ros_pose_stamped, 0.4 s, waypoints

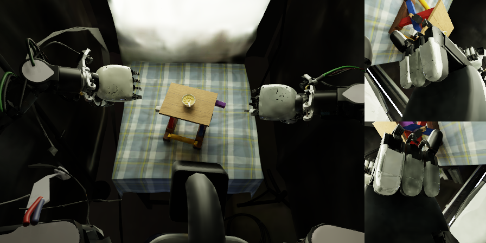R 372 -225 161, -11 2 -99, -23 -97 1, 64, tips 43 116 70, 45 28 77, 24 75 6, 38 73 -9, 50 73 -26. L 392 222 181, -11 -3 -99, 24 -97 0, 29, tips 38 -99 72, 39 -44 74, 23 -73 11, 38 -73 -4, 48 -73 -18. Camera -12 25 755, 50 1 -86, 3 -100 1
right_pose: {position: {x: 0.3719, y: -0.2251, z: 0.1612}, orientation: {x: -0.992, y: 0.116, z: 0.054, w: 0.004}}
right_gripper: {position: 0.0635}
right_thumb: {thumb_x: 0.0430, thumb_y: 0.1161, thumb_z: 0.0696}
right_index: {index_x: 0.0450, index_y: 0.0277, index_z: 0.0765}
right_middle: {middle_x: 0.0239, middle_y: 0.0755, middle_z: 0.0056}
right_ring: {ring_x: 0.0382, ring_y: 0.0729, ring_z: -0.0088}
right_little: {little_x: 0.0497, little_y: 0.0727, little_z: -0.0260}
left_pose: {position: {x: 0.3924, y: 0.2215, z: 0.1806}, orientation: {x: 0.991, y: 0.122, z: -0.054, w: 0.007}}
left_gripper: {position: 0.0285}
left_thumb: {thumb_x: 0.0380, thumb_y: -0.0993, thumb_z: 0.0720}
left_index: {index_x: 0.0388, index_y: -0.0442, index_z: 0.0744}
left_middle: {middle_x: 0.0229, middle_y: -0.0727, middle_z: 0.0112}
left_ring: {ring_x: 0.0382, ring_y: -0.0726, ring_z: -0.0035}
left_little: {little_x: 0.0476, little_y: -0.0731, little_z: -0.0183}

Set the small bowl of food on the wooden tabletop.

right_pose: {position: {x: 0.3731, y: -0.2351, z: 0.1616}, orientation: {x: -0.990, y: 0.129, z: 0.051, w: 0.008}}
right_gripper: {position: 0.0689}
right_thumb: {thumb_x: 0.0431, thumb_y: 0.1156, thumb_z: 0.0696}
right_index: {index_x: 0.0451, index_y: 0.0281, index_z: 0.0765}
right_little: {little_x: 0.0496, little_y: 0.0727, little_z: -0.0260}
left_pose: {position: {x: 0.3924, y: 0.2214, z: 0.1808}, orientation: {x: 0.991, y: 0.122, z: -0.054, w: 0.007}}
left_gripper: {position: 0.0337}
left_thumb: {thumb_x: 0.0380, thumb_y: -0.0989, thumb_z: 0.0720}
left_index: {index_x: 0.0389, index_y: -0.0448, index_z: 0.0742}
left_middle: {middle_x: 0.0230, middle_y: -0.0727, middle_z: 0.0113}
